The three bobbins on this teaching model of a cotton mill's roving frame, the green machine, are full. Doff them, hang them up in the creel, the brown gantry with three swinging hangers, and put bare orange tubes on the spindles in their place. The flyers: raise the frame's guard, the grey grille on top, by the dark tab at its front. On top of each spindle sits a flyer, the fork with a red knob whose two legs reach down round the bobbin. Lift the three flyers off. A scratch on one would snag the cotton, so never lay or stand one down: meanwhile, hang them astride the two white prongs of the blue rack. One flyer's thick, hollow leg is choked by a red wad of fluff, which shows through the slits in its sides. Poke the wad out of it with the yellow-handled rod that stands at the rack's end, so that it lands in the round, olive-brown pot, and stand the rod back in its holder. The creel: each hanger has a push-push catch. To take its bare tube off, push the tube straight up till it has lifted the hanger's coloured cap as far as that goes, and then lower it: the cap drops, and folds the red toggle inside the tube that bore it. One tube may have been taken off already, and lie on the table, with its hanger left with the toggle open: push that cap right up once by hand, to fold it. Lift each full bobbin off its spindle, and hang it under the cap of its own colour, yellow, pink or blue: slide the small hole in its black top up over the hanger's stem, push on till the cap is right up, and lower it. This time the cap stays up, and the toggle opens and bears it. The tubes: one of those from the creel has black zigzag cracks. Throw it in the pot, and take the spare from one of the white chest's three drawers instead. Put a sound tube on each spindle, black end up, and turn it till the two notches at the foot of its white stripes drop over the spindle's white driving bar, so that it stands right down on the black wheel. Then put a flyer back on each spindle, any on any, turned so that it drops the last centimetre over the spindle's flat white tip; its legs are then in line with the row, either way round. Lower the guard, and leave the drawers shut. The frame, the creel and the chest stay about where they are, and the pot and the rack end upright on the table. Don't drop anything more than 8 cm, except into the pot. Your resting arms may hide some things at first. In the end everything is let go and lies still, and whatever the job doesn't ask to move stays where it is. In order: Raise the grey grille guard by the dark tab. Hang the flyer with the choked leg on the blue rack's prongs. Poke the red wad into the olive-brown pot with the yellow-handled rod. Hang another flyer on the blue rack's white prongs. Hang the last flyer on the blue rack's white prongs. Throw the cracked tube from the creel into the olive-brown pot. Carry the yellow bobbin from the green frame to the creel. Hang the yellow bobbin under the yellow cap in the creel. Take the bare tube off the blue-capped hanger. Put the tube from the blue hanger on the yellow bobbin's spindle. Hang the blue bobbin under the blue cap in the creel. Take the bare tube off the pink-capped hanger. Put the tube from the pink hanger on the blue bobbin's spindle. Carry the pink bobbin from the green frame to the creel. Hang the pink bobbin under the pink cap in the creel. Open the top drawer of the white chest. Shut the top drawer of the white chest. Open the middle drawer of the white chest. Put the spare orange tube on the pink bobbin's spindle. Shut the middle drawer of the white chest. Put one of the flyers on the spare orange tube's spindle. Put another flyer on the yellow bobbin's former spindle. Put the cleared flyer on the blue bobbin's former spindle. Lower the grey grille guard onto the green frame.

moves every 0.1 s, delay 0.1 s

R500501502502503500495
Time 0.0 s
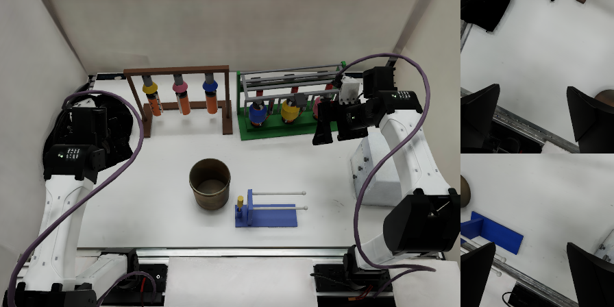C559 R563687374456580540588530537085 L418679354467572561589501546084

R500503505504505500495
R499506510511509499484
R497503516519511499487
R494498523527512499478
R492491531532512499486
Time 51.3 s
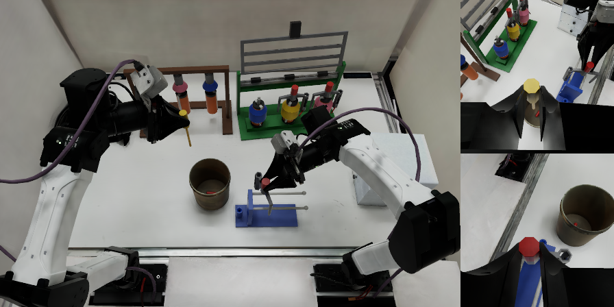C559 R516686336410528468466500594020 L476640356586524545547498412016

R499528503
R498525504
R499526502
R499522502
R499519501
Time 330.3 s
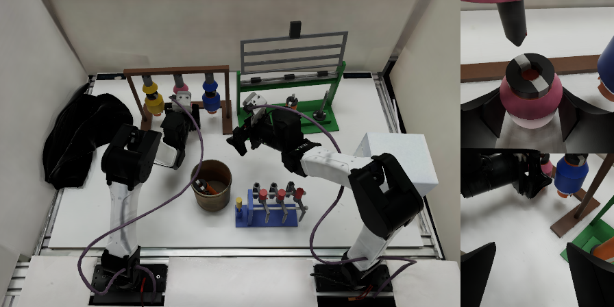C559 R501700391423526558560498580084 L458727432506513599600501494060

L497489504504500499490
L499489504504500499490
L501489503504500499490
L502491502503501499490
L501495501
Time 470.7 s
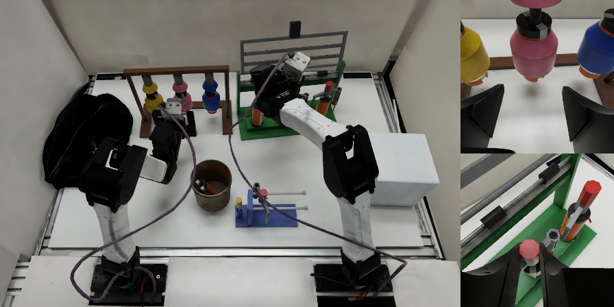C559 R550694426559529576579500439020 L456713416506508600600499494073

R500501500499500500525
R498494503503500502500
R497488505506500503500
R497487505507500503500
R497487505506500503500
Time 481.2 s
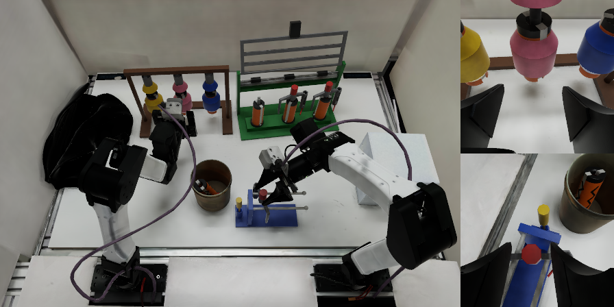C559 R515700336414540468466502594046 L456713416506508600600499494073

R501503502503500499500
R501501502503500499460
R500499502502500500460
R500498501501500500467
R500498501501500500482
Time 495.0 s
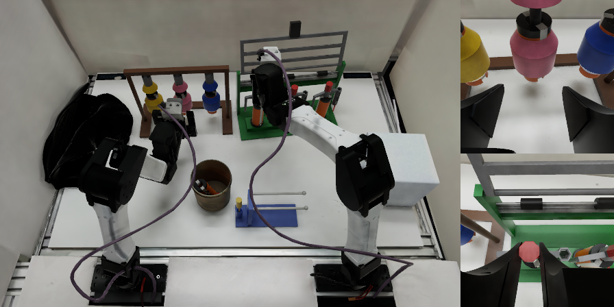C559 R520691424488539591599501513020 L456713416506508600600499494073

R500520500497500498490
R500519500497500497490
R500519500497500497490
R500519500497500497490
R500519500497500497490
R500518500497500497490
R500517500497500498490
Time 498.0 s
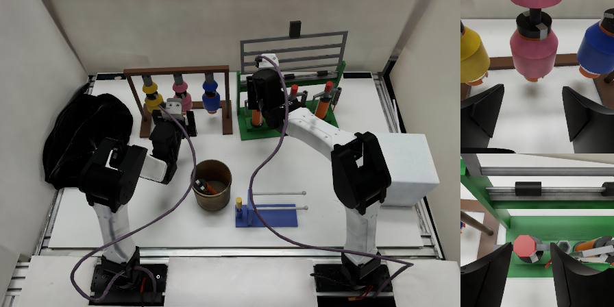C559 R521698423489545589599498513045 L456713416506508600600499494073

R498492504504500502500
R498492504503500502500
R498492504503500502500
R498493503503500502500
R498494503503500502500
R499495502
R500498501
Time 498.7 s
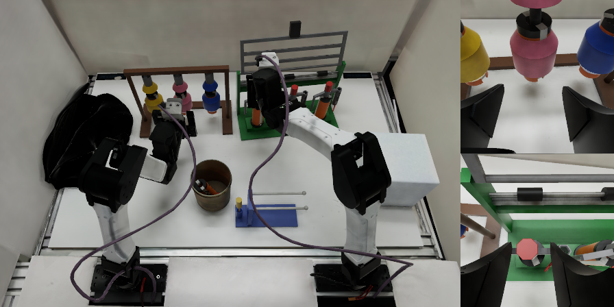C559 R520696424489542590599500513045 L456713416506508600600499494073

hold
hold
hold
hold
hold
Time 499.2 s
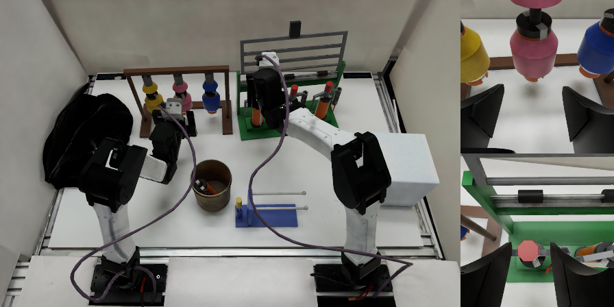C559 R520696424489542590599500513045 L456713416506508600600499494073

hold
R501496495
R502493492500501500500
R503486482
R502479475
R506478468500499500500
R510480467499498500500
R519490472498498499500
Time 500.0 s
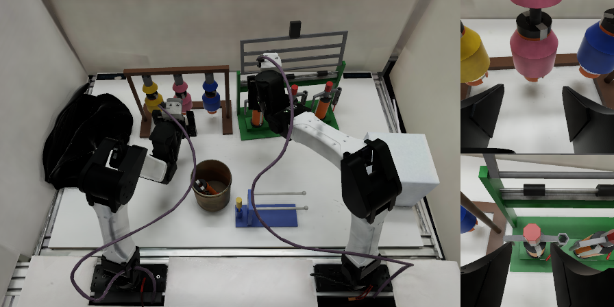C559 R521689415486539591599501515045 L456713416506508600600499494073

R523498477497497499500
R521506484497497499500
R518509490497497498500
R515506497498495498500
R512502500500491498500
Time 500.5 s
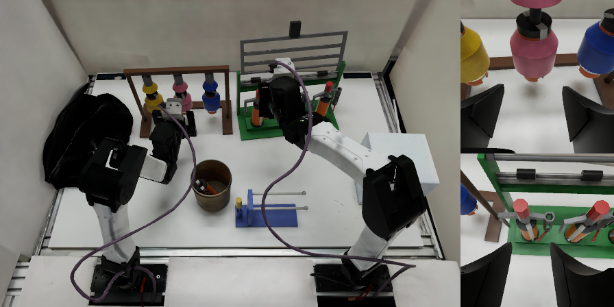C559 R527687408483541590598501519045 L456713416506508600600499494073

R520495506503488499500
R530489510506486499500
R535487515508488500500
R532488515508490500500
R521492512507492500500
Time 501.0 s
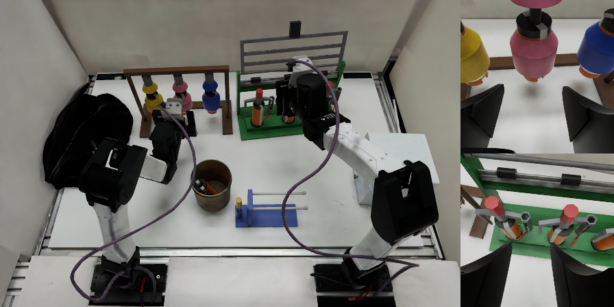C559 R541686412475537589596500527045 L456713416506508600600499494073

R514497510506494500500
R510499509505495500500
R508499508504497500500
R507500510504497500500
R507503511504498500500
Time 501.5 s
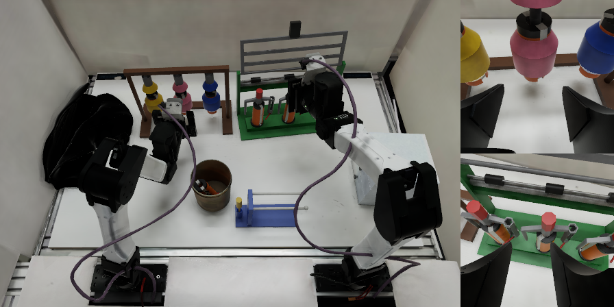C559 R545685414471533590595499531045 L456713416506508600600499494073

R506507510503498500500
R505509509
R505510509
R505512510
R507515511500500499500
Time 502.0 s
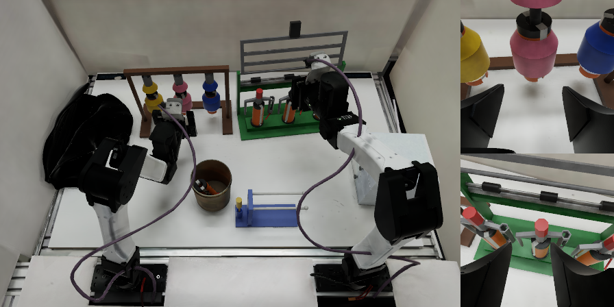C559 R547683416469528591595499532045 L456713416506508600600499494073

R507517512
R506518510
R503517508
R502516507
R502515506
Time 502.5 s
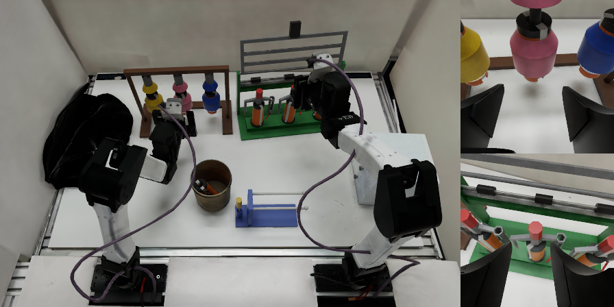C559 R548684417470527592595498532045 L456713416506508600600499494073

R502515506
R502516506
R502515505
R501509503
hold
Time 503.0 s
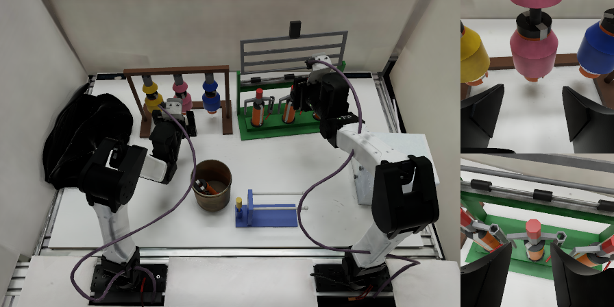C559 R549689418470530591595498532045 L456713416506508600600499494073

R500497500
R500497500
R500497500
R500497500
R500497500
R500497500
R500498500
R500498500
R500498500
R500497500
R500498500
R500498500
R500498500
R500498500
R500498500
R500498500
R499499504
R498500509
R496501517
R494502525
R494508526
R495513523
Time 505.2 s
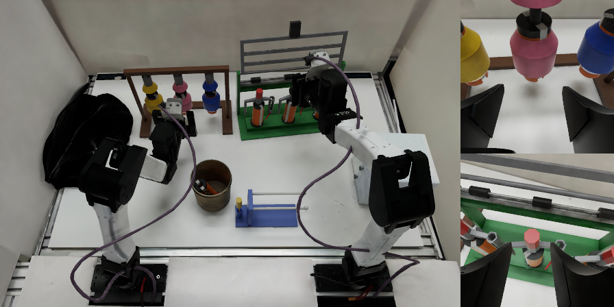C559 R548688424470528591595498532045 L456713416506508600600499494073

R497515515
R497514511
R498512508
R498512507
R499511506
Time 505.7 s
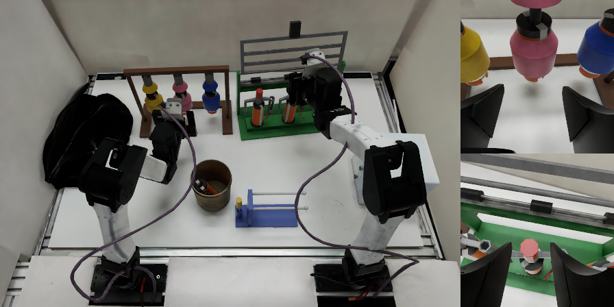C559 R547691427470529591595498532045 L456713416506508600600499494073

R499512504
R500512502
R500512502
R500513502
R500513502
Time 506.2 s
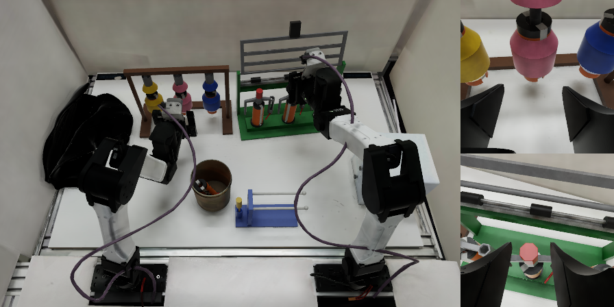C559 R547691428470527591595498532045 L456713416506508600600499494073

R500512501
R502509501498502500495
R503504500499503500495
R505502500500506501495
R507501501500510501495
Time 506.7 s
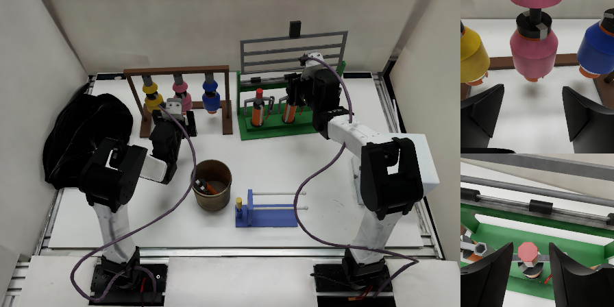C559 R547694428471529591595498531042 L456713416506508600600499494073

R507502500500512501495
R505501500500513501495
R501501498500512501495
R501502498499512501495
R500502498499511502495
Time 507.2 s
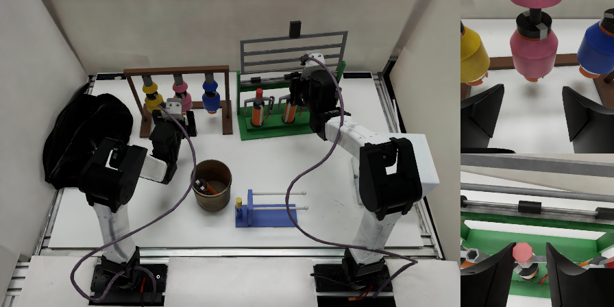C559 R549694429483528594598497519033 L456713416506508600600499494073

R499502498499509502495
R497502498499506501495
R497502498499503501495
R497502498499502501495
R498502499499501501495
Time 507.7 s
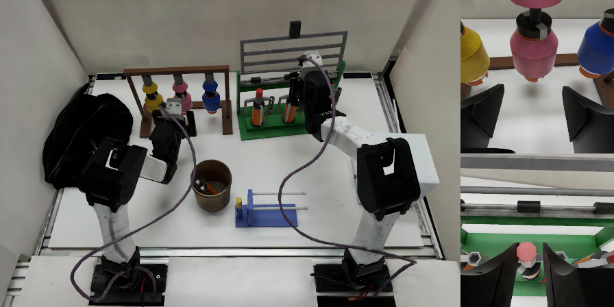C559 R548694428487528595599497514026 L456713416506508600600499494073

R499502499499501501521
R499502499499501501522
R499502499499502501517
R499502499
R498502499
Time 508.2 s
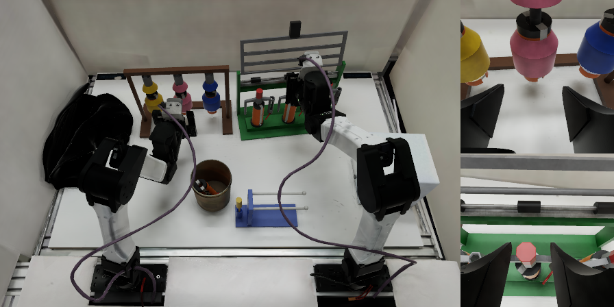C559 R549694428488528595599498513046 L456713416506508600600499494073

R498501499
R498501499
hold
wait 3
R501497494
R502492490500501500500
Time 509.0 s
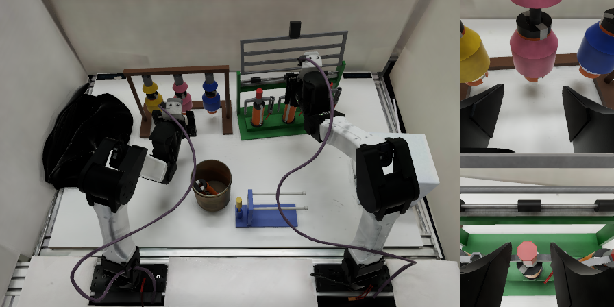C559 R548694428488529595599498513046 L456713416506508600600499494073

R503484478500500500500
R503475468501498499500
R508466461504494499500
R511459462508490498500
R522464469509486498500
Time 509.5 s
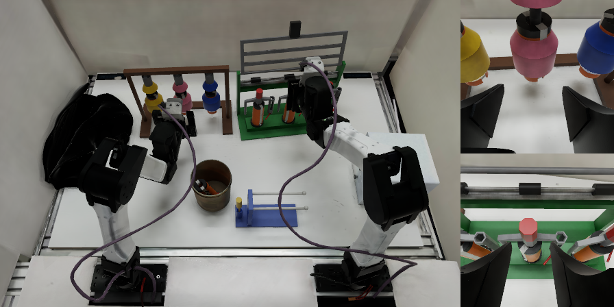C559 R549690418487530594599498515046 L456713416506508600600499494073

R532473476509483497500
R532481486508485497500
R532487495506486498500
R526487502506486499500
R526488506505486500500
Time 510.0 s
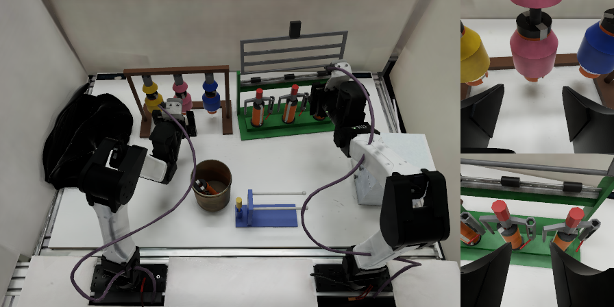C559 R563687413476528593597497525046 L456713416506508600600499494073

R525490511504489500500
R521492514503491499500
R512493515502492499500
R507493512502493499500
R507493509501494499500
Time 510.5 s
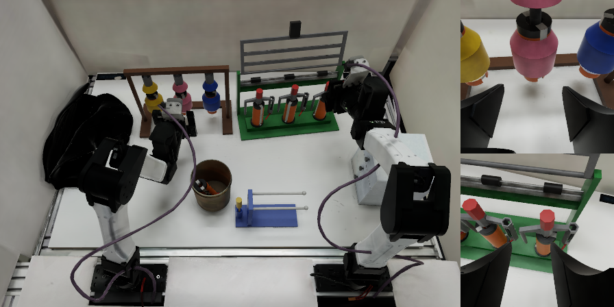C559 R573688418471528592595500530046 L456713416506508600600499494073

R508493508501496498500
R509494508501498498500
R509494508
R508495507501498498500
R509495508501499498500
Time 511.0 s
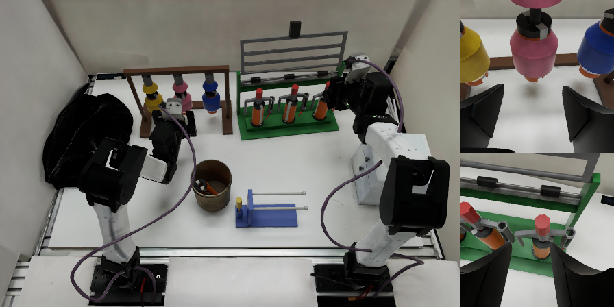C559 R574690420470529591595500531046 L456713416506508600600499494073

R509493506
R506492504
R505492503502498498500
R504491503502498498500
R504491503503498498500
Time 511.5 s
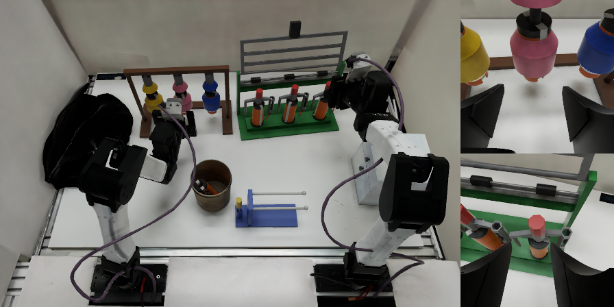C559 R575690421471531591595501530046 L456713416506508600600499494073

R504491502503498498500
R504492502502498499500
R502493501
R499495501
R498500500
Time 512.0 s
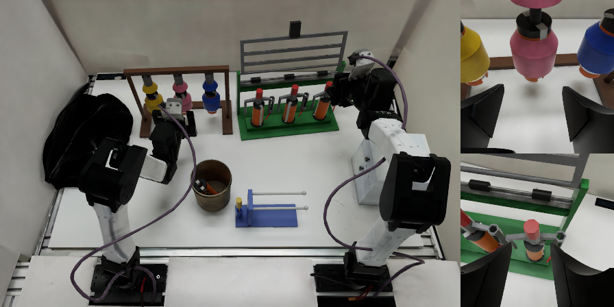C559 R577687422470529591595499532046 L456713416506508600600499494073

R498502499
R499502499
R500502499
R500502499
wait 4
R500502504
R499503508500502500500
R497505516
R497503524
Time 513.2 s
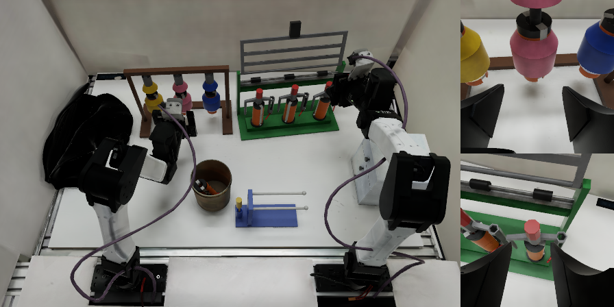C559 R577690423469530590595500532046 L456713416506508600600499494073

R495501525
R492499523
R493501515503500500500
R495501512504500500500
R497501509504501500500
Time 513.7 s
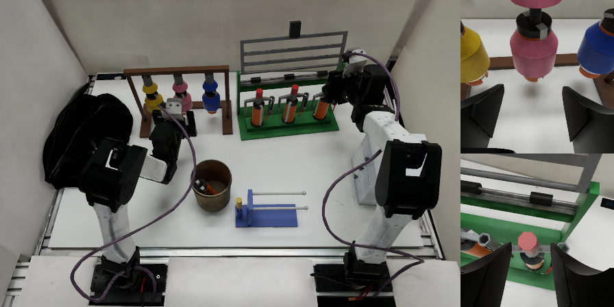C559 R575694429469533589595500532046 L456713416506508600600499494073

R497500508505501500500
R497498506504501500500
R497498505504501500500
R497499503
R497499503
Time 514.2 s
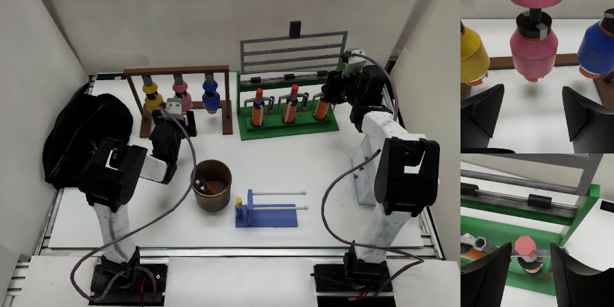C559 R576694430470530590595499532046 L456713416506508600600499494073

R496501502
R496501502
R498502502501502500495
R501503501500503501495
R505503501499506501495
